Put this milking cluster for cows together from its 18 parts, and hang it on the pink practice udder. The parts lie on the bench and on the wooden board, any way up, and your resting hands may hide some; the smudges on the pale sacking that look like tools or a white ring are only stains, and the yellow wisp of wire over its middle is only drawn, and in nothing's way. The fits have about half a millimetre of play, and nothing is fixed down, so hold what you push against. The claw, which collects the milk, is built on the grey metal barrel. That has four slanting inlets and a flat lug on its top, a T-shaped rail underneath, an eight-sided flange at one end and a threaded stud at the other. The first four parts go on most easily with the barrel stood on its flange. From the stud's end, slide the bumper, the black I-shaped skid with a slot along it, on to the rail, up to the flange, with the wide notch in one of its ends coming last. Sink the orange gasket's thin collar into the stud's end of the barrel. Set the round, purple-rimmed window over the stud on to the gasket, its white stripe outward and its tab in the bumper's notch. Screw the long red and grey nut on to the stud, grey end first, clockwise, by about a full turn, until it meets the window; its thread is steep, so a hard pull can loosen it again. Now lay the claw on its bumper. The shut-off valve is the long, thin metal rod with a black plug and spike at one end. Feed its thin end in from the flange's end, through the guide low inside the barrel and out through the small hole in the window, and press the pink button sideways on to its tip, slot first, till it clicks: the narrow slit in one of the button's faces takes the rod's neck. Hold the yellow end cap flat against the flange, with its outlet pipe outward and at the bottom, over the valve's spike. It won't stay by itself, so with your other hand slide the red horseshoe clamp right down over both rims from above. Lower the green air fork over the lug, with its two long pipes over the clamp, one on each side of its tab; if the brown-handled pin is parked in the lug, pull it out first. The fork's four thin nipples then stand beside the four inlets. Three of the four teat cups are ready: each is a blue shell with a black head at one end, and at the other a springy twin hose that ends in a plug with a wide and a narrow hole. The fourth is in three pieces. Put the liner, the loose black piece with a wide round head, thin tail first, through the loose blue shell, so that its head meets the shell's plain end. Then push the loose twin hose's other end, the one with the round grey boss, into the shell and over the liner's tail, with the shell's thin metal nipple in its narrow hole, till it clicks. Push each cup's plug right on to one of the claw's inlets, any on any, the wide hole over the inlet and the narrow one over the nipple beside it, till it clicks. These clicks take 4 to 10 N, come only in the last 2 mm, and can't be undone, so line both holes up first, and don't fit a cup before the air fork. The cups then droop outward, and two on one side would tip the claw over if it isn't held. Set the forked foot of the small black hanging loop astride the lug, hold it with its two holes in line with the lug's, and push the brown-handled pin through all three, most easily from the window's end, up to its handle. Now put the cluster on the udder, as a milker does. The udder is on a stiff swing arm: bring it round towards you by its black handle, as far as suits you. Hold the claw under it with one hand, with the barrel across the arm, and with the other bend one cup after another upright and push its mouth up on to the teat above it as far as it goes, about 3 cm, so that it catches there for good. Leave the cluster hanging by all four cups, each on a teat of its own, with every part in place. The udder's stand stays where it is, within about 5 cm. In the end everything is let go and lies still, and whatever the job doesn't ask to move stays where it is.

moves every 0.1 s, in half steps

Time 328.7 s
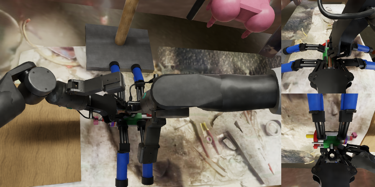C559 R534651318499596529401502490026e604549292 L532654316588548507508500400021e432591250

L493502502
L492504503
L492504503
L492504503
L492504503
L492504503
L492504503
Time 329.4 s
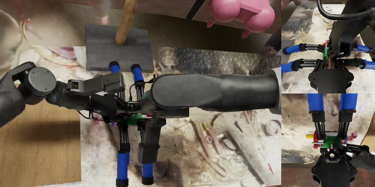C559 R534651318499596529401502490026e604549292 L532654316588548507508500400021e432590250

L494502503
L494502503
L496502502
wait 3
R500502500500500500514
R500500500500500500512
R500500500500500500510
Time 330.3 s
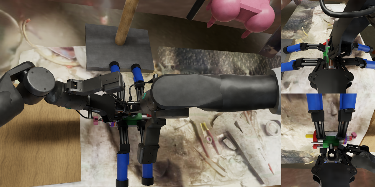C559 R534651318498596528401501490036e604549292 L531654316587548508509500400021e432590250

hold
hold
hold
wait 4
R501486496 L490494499
R500474492 L479488499
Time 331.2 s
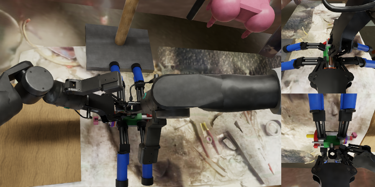C559 R534650318499596529401502490036e605548292 L530653316587549507508500400021e432590249

R504462490493508510500 L473470505501496499500
R511458491485516519500 L475454509506492497500
R521462495475526529500 L506422531515478493500
R524468495470532535500 L538400550521466490500
R527476498468536536500 L556390551524462487500
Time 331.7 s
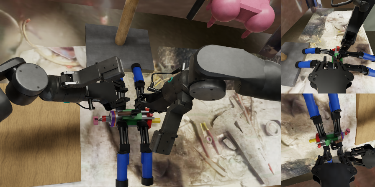C559 R539641316482598512403481512036e623549290 L530637325585542530529510405021e428587244

R525480494467536537500 L556394554524458487500
R525484494467536537500 L558402553521456484500
R527488495470534537500 L562406554518454481500e518526528
R527492495470534537500 L565420551514454480500e532536550
R527496495468536536500 L566428549511454480500
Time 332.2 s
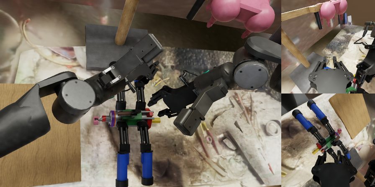C559 R545637314452588496423460549036e646560283 L542614342566523572569518430021e433590250

R527500495467536535500e575566459 L566442552507454481500
R527504495467534537500e571568455 L568446551504454482500
R527508495467536537500 L565458554501452482500
R528512497468536536500 L565466554498450482500
R530518495468534536500 L559480548494456486500e637544571
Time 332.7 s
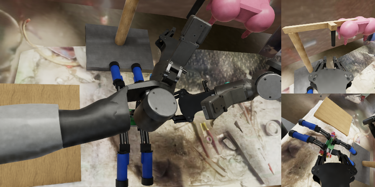C559 R552638314424565493457458580036e662574271 L555603357529514595595507470021e458599272

R530524495465536536500 L555486541493464487500e630536550
R531528496465536536500 L537496533493470490500
R531532496467536535500 L532502525493476493500
R532538498467536535500 L519504518494484494500
R534540496467536535500e516538463 L513504510496492496500
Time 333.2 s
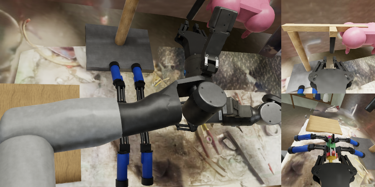C559 R557643313408538504493475596036e669582261 L563602364509517598600501490021e480603279

R532542498470532529500e511534471 L504504504
R527538498472528526500 L506502500
R520532500479522522500
R518532498485518516500 Le504514496
R511522500490510510500 Le504514496
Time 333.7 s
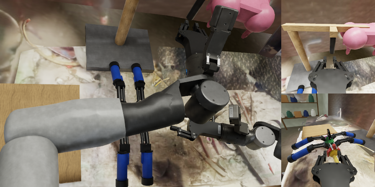C559 R563651313404518520519497598036e670588257 L563602365508517598600500492021e481604279

R506516500493506504500
R503508503
R501504501
hold
hold
hold
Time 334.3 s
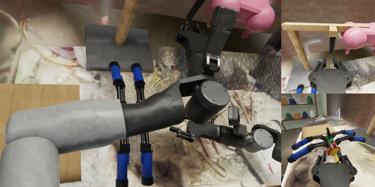C559 R564652313404517521521500598036e670589257 L563602365508518598600500492021e482605279

L504502510500500500524
L506502520500500500524
L509504534503500500515
L512504542
L511510544
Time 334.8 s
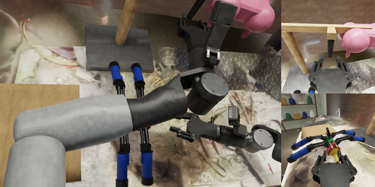C559 R564653313404517521521500598036e670589257 L566604372508517598600499492044e485604279

L508506544
L504506537
L501504528
L500502517
L500500511
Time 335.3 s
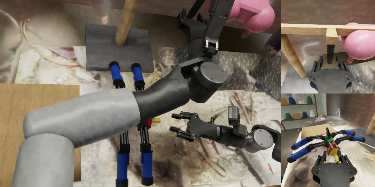C559 R564653313404517521521500598036e670589257 L567605379508517598600500492044e489602280

L502498504
hold
hold
hold
L500498500500498500460
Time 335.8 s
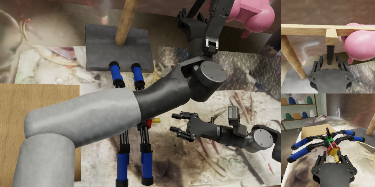C559 R564653313404517521521500598036e670589257 L567605379508517598600500492038e489602280

L500500500500498500460
L500500500500500500469
L500500500500500500481
L500500500500500500481
L500500500500500500481
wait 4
L496500490500508500490
L491500480500514500490
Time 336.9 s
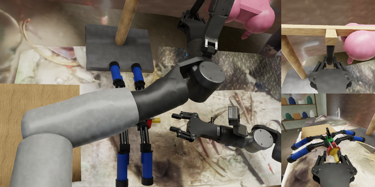C559 R564653313404517521521500598036e670589257 L567605378511517598599500489020e486602280

L484500468500522500490
L478500459500528500490
L471500453500534500490
L465500450500538500490
L459500450500538500490
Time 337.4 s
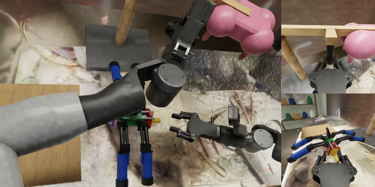C559 R564653313404517521521500598036e670589257 L562605369535517592593500464020e465602275

L455500451500536500490
L451500456500536500490
L450500460500538500490
L447500466500538500490
L444500469500536500490
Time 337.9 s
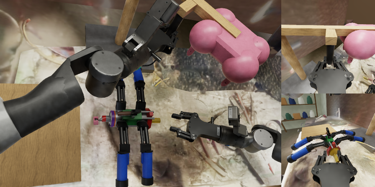C559 R564653313404517521521500598036e670589257 L549605357568516572573500431020e442597260

L441500472499536501490
L440500476499536501490
L439500483500536500490e478494474
L439502486500536500490e488498486
L436500491500536500490
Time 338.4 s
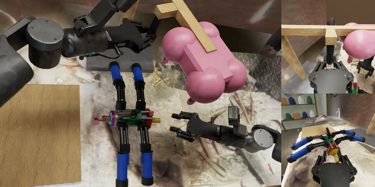C559 R564653313404517521521500598036e670589257 L535605351588517545545500411020e435594254

L435500493500536500490
L442502500500532500490
L451502502500528500490
L460502504500520500490
L468502505499516501490
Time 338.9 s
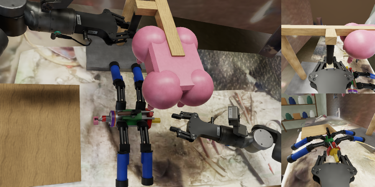C559 R564653313404517521521500598036e670589257 L524605350597516520521500402020e439592259

L476502505499510501490
L485500505500506500490
L490502504
L493502504
L494502503
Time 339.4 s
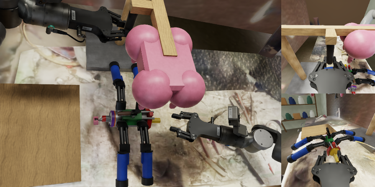C559 R564653313404517521521500598036e670589257 L522605351597516516516500401020e442592262

L494502503
L494502503
L494502503
L494502503
L494500503
L494500503
L494500503
L494502503
L494502503
L496500502
L497500503500498500520
L499500501500500500520
L500500500500500500517
L507500496
L507500496
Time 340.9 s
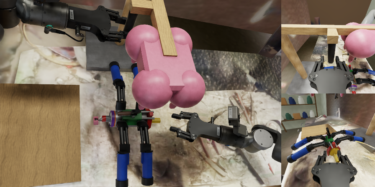C559 R564653313404517521521500598036e670589257 L521605351597517517517500401038e442592262

L506500494
L506500494
L507500496
L507500496
L507500496
L507500496
L507500496
L507500496
L506500497
L504500498
hold
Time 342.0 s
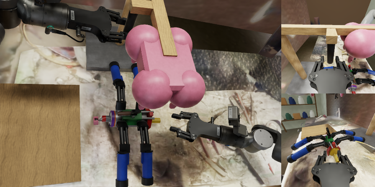C559 R564653313404517521521500598036e670589257 L521605351597517516516500401038e442592261

hold
hold
R489486503500494500495 L489498497500500500528
R478474506500488497495 L477496495500500500528
R455464515503480494500 L463496495496498499518
R438464521504474493500 L456498497494496497500
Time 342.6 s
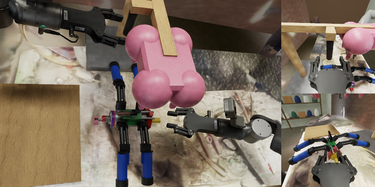C559 R557649314403521511511500599032e667589262 L517605350597517516516499401065e440592260

R431484523504472493500 L470522499474488492500
R435506524503472491500 L489546500457482487500
R451522517501480493500 L501560496452482487500
R465522516501486496500e464526535 L501562496452482487500
R482520507500492497500e479522516 L501560496452482487500
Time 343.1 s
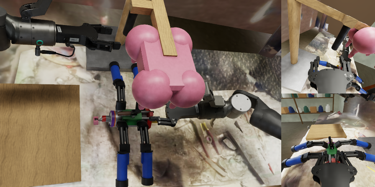C559 R545651318404525492492499600032e657592275 L514616350596514526529461413066e437596255

R489512506 L500562494452482487500
R497506503 L500560494453482488500
L500558497453482488500
L501556496453482485500
L501558496453482485500
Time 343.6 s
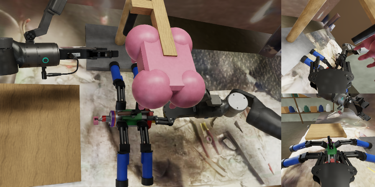C559 R544652318404526492491499600032e656593276 L515631350592516536535425444066e436602251

L501560496452482487500
L500558497452482487500
L501550496459484488500
L501544496466486489500
L501532496473490491500
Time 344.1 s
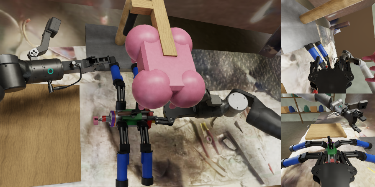C559 R544652318404526492491498600032e656593276 L515644350588521542531407481066e436606248

L500528497477492495500
L500516500484494496500
L501508499491498497500e503514494
Le504512496
hold
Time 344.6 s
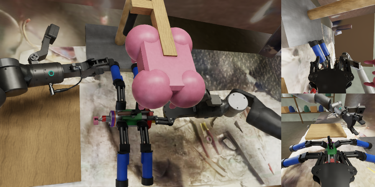C559 R544652318404526492491498600032e655593277 L515647350587523543530405491066e436609247

hold
hold
R493502499501498499500
R483504498
R472506498
R467508499503500500500
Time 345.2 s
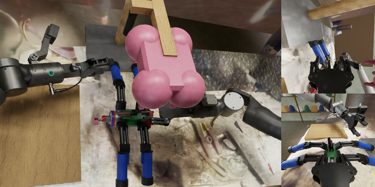C559 R540653318404526491490497599032e653594278 L514647350587523543530405491066e436609247

R466510498
R467508496
R474506498
R479506499
R487506502
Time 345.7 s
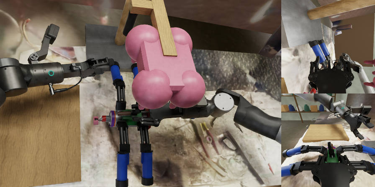C559 R533654317404526491490496599032e650595281 L514647350587523543530405491066e436609247

R492504500
hold
hold
hold
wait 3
R500500500500500500468
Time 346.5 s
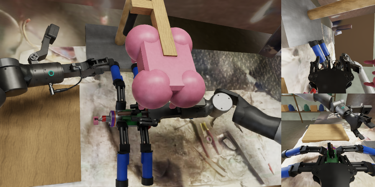C559 R532655317404526491490497599026e649596281 L514647350587523543530405491066e436609247

R500500500500500500468
R500500500500500500480
R500500500500500500483
R500500500500500500482
R500500500500500500482
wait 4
R500490500
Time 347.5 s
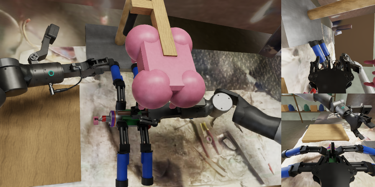C559 R532655317404527491490497599018e649595281 L514647350587523543530405491066e436609247

R501482501
R502466504499498499490
R499450507499496501490
R496440513499494504490
R497442514499494504490
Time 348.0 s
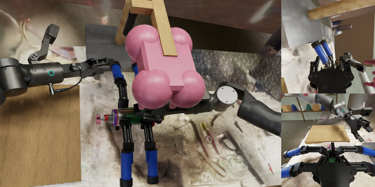C559 R533649317405529487487500599018e650593281 L514647350587523543530405491066e436609247

R498452517
R497458514500496503490
R497468511
R496474510e501504499
R494480506e503506497
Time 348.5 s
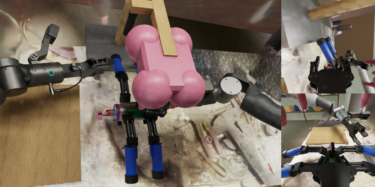C559 R533644320406529485484501599018e650591282 L514647350587523543530405491066e436609247

R497484503
R497486503
R497486503
R497486503
R497486503
R497486503
R499488501
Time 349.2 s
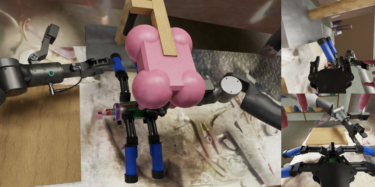C559 R533643320405528485484500599018e650592282 L514647350587523543530405491066e436609247

R499490501
R499494501
R497494500
R497494500
R499494501
R499494501
R499494501
R499494501
R499496501
R497496500
R499498499
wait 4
R499496501 L511502505
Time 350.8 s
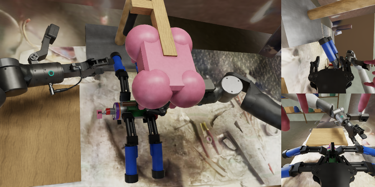C559 R533642320405528485484500599018e650591282 L515647350587523543530405491066e437609248

R500492500 L521506509501498499500
R500494500 L534510516
L541514520
L546500522
L541486520
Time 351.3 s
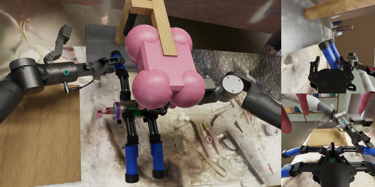C559 R533641320405527485484500599018e650591282 L524649354587523544529405491066e441611252

L523466511
L507454504e496502493
L499454501e493504487
L499462499
L499478499
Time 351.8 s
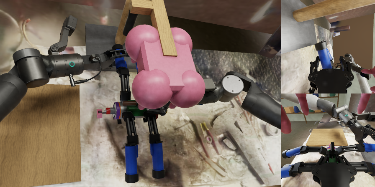C559 R533641320405528485484500599018e650591282 L526640355587522544529405491066e441611252

L499486499
L497490500
L497494500
hold
hold
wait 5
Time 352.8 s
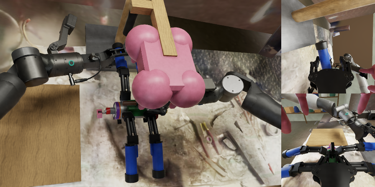C559 R533641320405528485484500599018e650591282 L526639355587522544529405491066e441611251

L500498500500498500460
L500500500500498500460
L500502500500500500460
L500504500500500500465
L500504500499500501471
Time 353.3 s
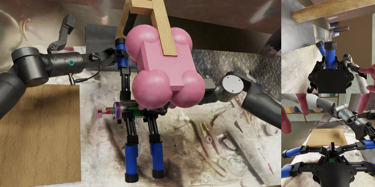C559 R533641320405527485484500599018e650591282 L526638355587522545529405491030e440611251

L500504500499500501471
L501502499500500500472
hold
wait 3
L499496499509500503490
L497490497518502504490
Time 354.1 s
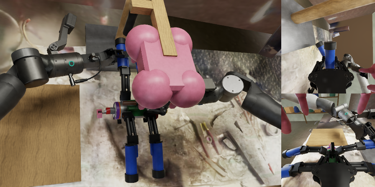C559 R533641320405527485484500599018e650591282 L526638355587521546530405486030e440611250

L497486497531500505490
L494486497537500508490
L496486493544500509490
L497488492548498510490
L495492487550498509490
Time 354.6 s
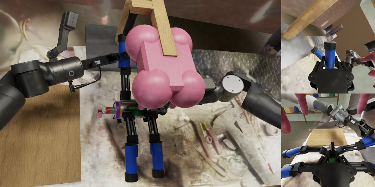C559 R533641320405528485485500599018e650591282 L526632353586507551536421451030e438613247

L498492484548500507490
L500496483547498509490
L500498480548498510490e504522482
L502498477548500510490e507524484
L501498479548498507490
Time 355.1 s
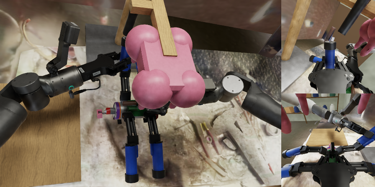C559 R533641320405528485484500599018e650591282 L527628348586489550541455421030e439617243

L501502476548498507490
L502504474547498509490
L504508476548500510490
L505510474548500510490
L504514479541498509490
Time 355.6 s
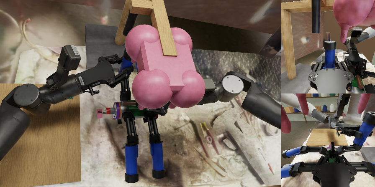C559 R533641320405528485484500599018e650591282 L527627342587475543543494410030e441620243

L504514482536500506490
L504512484528500505490
L503512489520500505490
L503510491513500504490
L501510496507500504490
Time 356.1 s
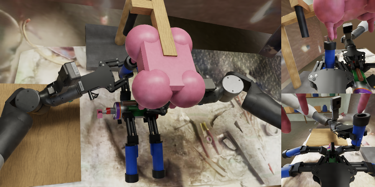C559 R533641320405528485485500599018e650591282 L528627338588468536543519412030e444623244

L501510499
L501510499
L500510500
L500510500
L500510500
L500510500
L500510500
L500508500
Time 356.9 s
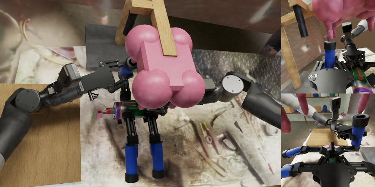C559 R533641320405528485485500599018e650591282 L528628338588469536543520412030e444623244

L501506499
L501504499
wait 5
L498498496501502499490
L496494493
L496484493
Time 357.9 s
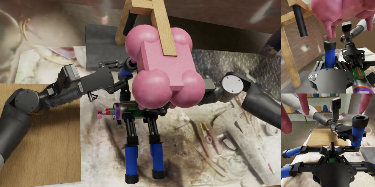C559 R533641319405528484484500599018e650591282 L528628337588469535542520412030e444623243

R502500504 L497476494
R503500506 L498470496493502499490
R503500506 L500466494489502497490
R503500506 L500468492489500497490
R503500506 L500472492489500497490
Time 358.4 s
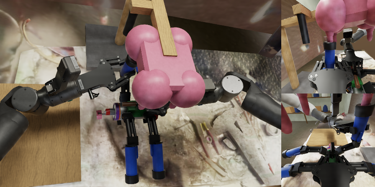C559 R533641319405528484484500599018e650591282 L528622336588470538543512410030e440620241

R502500504 L500480492489500497490
R502500504 L500482492491502497490
L498488493494502497490
L498492496
L499496499
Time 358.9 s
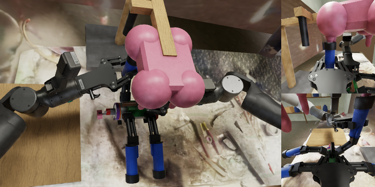C559 R533642320405528485484500599018e650591282 L528619335588471539542506409030e438618239

L499496499
L497496500
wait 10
L499498499500500500518
L500498500500500500518
L500498500500500500515
R498506490 L500492503
